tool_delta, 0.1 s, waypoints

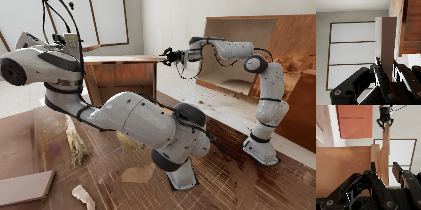R 24 216 1018, -81 -3 -59, 3 -100 1, 36. L -397 101 660, -13 0 99, 0 100 0, 21. Camera 823, 0 51 86, 100 0 0

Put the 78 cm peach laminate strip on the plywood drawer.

R499501488500499500501 L500500500500499500479
